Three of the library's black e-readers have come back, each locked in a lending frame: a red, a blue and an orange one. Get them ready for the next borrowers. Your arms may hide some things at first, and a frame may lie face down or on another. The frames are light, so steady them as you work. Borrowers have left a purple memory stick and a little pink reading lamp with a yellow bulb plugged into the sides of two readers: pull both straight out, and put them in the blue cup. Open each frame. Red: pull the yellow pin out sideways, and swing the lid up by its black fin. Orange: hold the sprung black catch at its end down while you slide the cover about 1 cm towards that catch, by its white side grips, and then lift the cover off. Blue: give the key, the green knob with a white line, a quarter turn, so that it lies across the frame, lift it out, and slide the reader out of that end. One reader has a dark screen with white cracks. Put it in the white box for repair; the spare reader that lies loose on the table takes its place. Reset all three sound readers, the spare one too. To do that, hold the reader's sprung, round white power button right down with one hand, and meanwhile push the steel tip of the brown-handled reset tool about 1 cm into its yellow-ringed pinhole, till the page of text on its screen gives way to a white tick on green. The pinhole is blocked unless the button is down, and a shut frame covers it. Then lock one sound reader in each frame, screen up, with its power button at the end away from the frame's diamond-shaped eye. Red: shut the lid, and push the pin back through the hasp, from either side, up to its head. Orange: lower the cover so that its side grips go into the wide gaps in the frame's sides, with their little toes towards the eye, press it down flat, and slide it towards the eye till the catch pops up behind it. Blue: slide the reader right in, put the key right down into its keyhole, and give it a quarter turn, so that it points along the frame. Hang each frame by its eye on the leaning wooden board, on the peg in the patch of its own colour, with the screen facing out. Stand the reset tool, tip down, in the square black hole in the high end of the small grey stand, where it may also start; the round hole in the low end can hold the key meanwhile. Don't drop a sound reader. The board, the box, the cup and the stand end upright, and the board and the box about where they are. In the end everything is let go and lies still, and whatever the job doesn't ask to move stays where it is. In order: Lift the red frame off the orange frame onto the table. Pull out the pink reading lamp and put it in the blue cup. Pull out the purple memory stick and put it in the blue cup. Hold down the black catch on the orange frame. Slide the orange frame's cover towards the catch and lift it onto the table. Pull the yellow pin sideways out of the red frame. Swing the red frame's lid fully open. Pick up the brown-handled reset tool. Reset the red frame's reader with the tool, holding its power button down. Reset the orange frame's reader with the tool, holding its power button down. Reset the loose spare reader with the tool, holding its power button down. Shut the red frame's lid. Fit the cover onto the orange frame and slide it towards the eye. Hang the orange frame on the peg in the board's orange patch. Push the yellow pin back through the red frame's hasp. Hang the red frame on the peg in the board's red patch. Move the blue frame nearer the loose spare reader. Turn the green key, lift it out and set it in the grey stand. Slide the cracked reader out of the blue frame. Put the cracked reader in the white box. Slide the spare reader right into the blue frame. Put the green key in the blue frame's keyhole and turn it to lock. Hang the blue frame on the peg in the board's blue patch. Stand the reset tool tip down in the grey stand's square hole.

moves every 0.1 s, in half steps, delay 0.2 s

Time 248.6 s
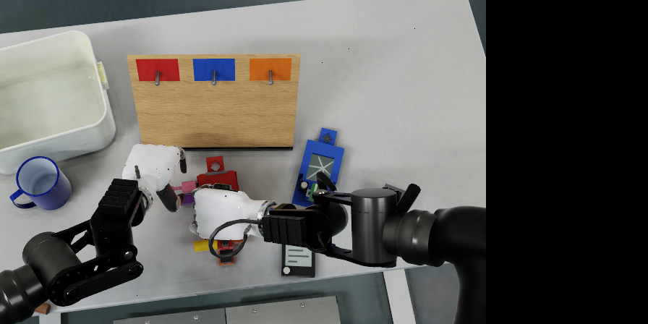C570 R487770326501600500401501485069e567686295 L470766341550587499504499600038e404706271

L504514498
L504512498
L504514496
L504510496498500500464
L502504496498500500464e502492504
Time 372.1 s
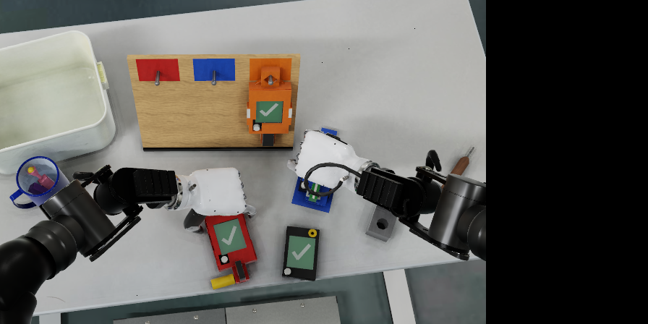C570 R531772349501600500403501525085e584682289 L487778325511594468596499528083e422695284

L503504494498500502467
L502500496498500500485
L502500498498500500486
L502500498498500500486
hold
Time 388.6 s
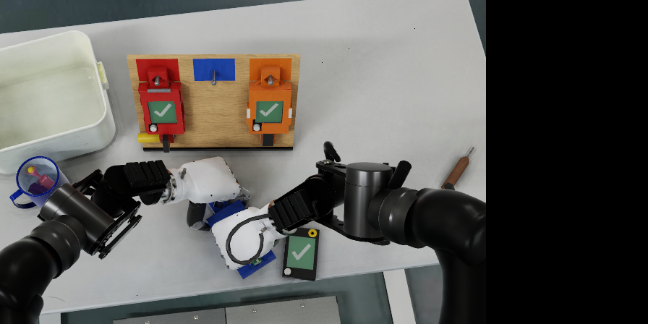C570 R501773311528592474410515459013e558675296 L488779329527586458585499553069e424696284

R502500500500540500491
R502500500500540500491
R500500500500538500491
R500500500500538500491
R500500500500538500491
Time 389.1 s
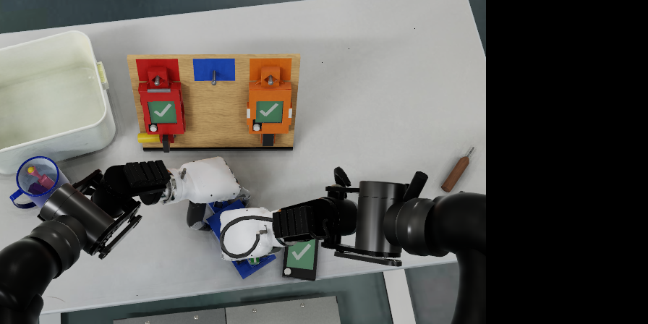C570 R501773311517592466401515494013e563673295 L488779329527586458585499553069e424696284

R500500498500538500491
R500500498500538500491
R500500498500538500491
R500500498500538500491
R500500498500538500491
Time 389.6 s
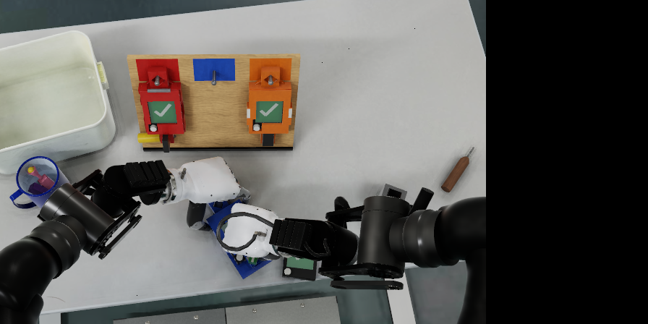C570 R501773310502593462407515533013e566675295 L488779329527586458585499553069e424696284

R500500498500536500491
R498500498500536500491
R498500498498538500491
R498500498498538500491
R496500498500538500491
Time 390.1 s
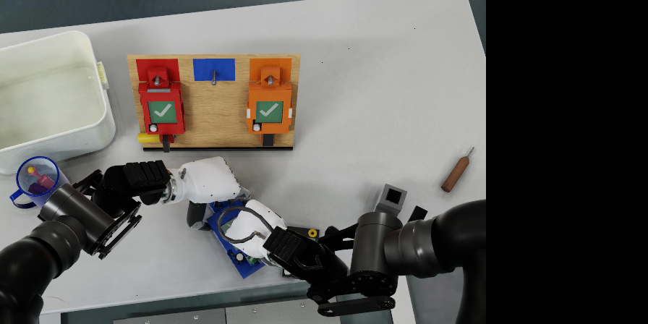C570 R502773310490593463422515561013e564677295 L488779329528586458585499553069e424696284

R496500498500536500491
R498498498502532496491
R498498500502516496491e428460492
hold
hold
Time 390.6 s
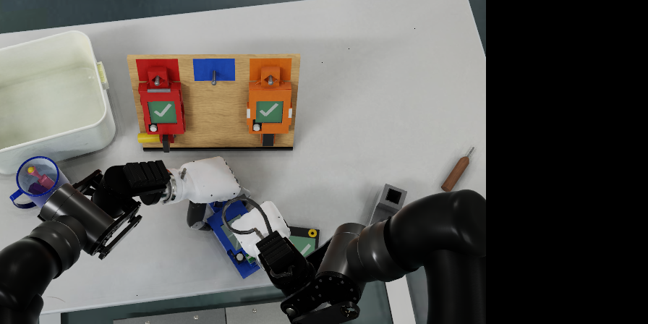C570 R501773310478592469447516584013e550670295 L488779329528586458585499553069e424696284

hold
hold
R498490498
R498478498
R498470500e485460488
R498468502e479454486
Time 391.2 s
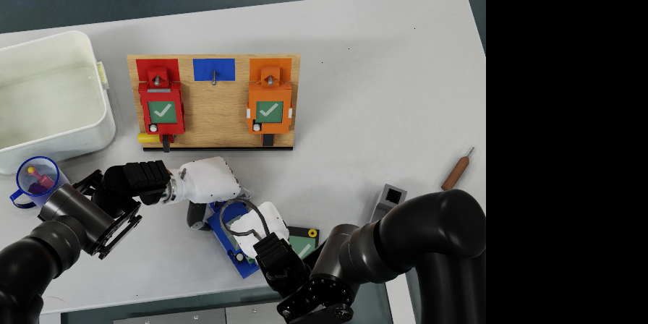C570 R501772310479592469447516583013e547667295 L488779329528586458585499553069e424696284

R498468502
R498470502
R498482502
R498492504e491486493
Re489490495
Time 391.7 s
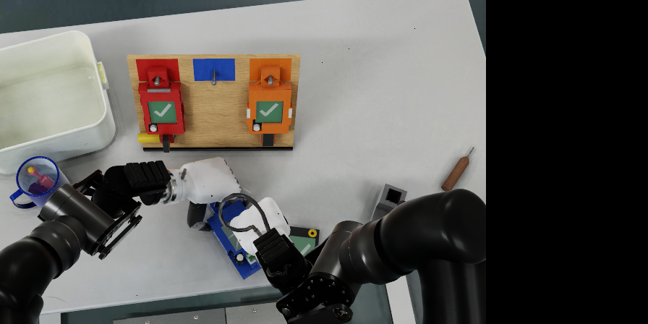C570 R501765310479592469447516583013e545659292 L488779329528586458585499553069e424696284

R498496502
hold
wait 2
R517490506500494500491
R535480510500486500491
R558486519500480500491
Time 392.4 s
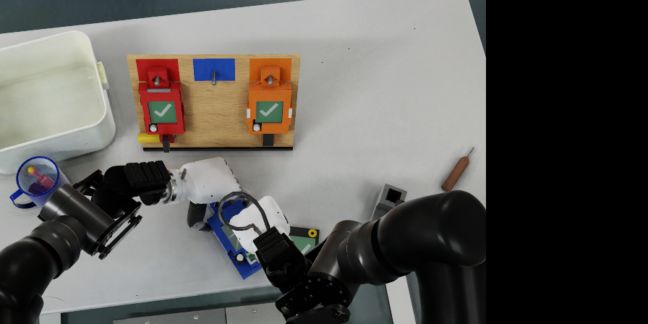C570 R501765310479592468446516582013e545657291 L488779329528586458585499553069e424696284

R568496520500476500491e547476493
R572502520500478498491e545484493
R568498520502476500491
R572500520500476500491
R570500522500478500491
